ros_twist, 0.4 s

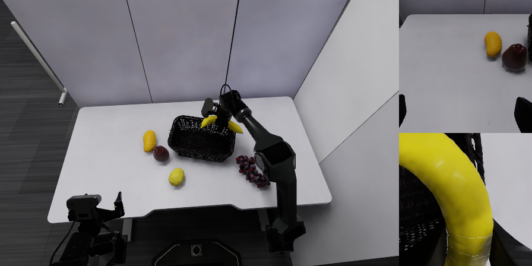R 462 -134 144, 29 3 -96, 89 -38 25, 33. L 123 297 226, 86 5 -51, 2 -100 -5, 100. Camera -103 0 925, 55 -4 -84, -6 -100 0

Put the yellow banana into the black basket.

right_twist: {linear: {x: -0.020, y: 0.082, z: 0.001}, angular: {x: -0.02, y: -0.05, z: 0.11}}
right_gripper: {position: 0.000}
left_twist: {linear: {x: 0.000, y: 0.000, z: 0.000}, angular: {x: 0.00, y: 0.00, z: 0.00}}
left_gripper: {position: 0.100}
